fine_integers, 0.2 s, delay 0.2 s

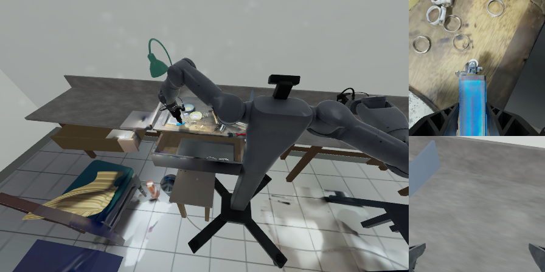R 350 -408 261, 76 30 -57, 35 -93 -2, 82. L 306 534 60, 12 -23 -97, -89 -46 0, 21. Camera -533 233 810, 69 9 -72, 13 -99 0
35020,-40762,26067,-25890,-4578,-13480,8199,30615,53371,6000,25543,-15555,3360,2129

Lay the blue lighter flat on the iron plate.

35020,-40762,26067,-25890,-4578,-13480,8199,32652,55075,6058,26917,-13404,3534,0
